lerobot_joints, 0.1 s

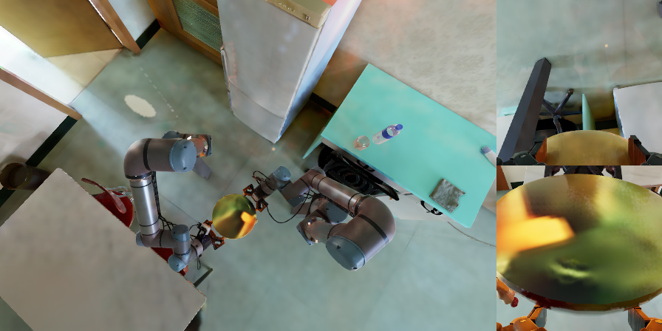R joints 151 -93 149 -144 -45 89, -136 -39 88, -62 32 -72, 47 88 -1, 87. L joints -70 -68 106 -95 -59 -141, -305 47 93, 62 -33 -71, 47 88 0, 88. Camera -171 -55 1366, 18 8 -98, 39 -92 0
{"right_j1.pos": 150.8, "right_j2.pos": -93.4, "right_j3.pos": 149.0, "right_j4.pos": -144.1, "right_j5.pos": -45.2, "right_j6.pos": 88.7, "right_grip.pos": 100, "left_j1.pos": -69.6, "left_j2.pos": -68.4, "left_j3.pos": 106.2, "left_j4.pos": -94.8, "left_j5.pos": -58.8, "left_j6.pos": -140.7, "left_grip.pos": 100}

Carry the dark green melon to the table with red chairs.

{"right_j1.pos": 155.6, "right_j2.pos": -90.8, "right_j3.pos": 149.0, "right_j4.pos": -152.3, "right_j5.pos": -44.7, "right_j6.pos": 96.0, "right_grip.pos": 100, "left_j1.pos": -71.1, "left_j2.pos": -66.7, "left_j3.pos": 103.5, "left_j4.pos": -92.8, "left_j5.pos": -59.4, "left_j6.pos": -142.1, "left_grip.pos": 100}
